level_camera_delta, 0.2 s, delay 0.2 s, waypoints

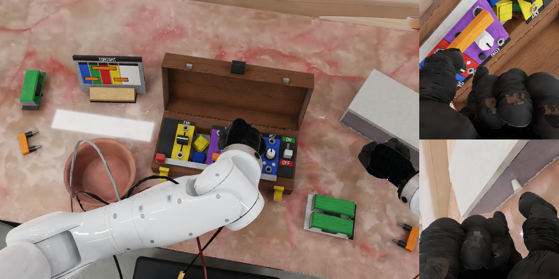R 405 889 335, 34 82 46, 79 2 -62, 31, tips 10 -124 199, 6 -169 199, 8 -122 129, 21 -120 123, 31 -118 111. L 62 835 311, 1 100 0, 16 0 99, 30, tips -8 122 189, -10 167 192, -1 122 126, 9 123 120, 18 125 100. Camera 957, 0 93 38, 100 0 0

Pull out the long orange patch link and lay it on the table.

R500500500500500501499t499501500r500500500 L500525499500500500499t499499500
